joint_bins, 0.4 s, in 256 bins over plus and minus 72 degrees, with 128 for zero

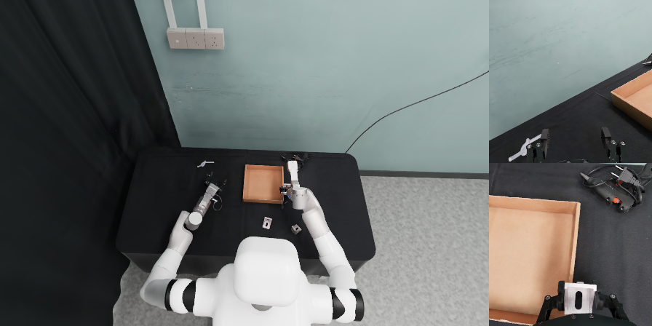R joints 31 16 -30 -93 73 62 -54, 551 -133 78, 60 9 -79, 12 -99 -3, 36. L joints -11 34 26 -81 -16 -6 0, 583 209 90, 94 -33 -11, -34 -89 -30, 70. Camera -115 44 1337, 54 2 -84, 5 -100 0

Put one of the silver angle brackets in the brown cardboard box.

153 127 94 154 114 116 170 0 128 128 128 128 128 128 128 255
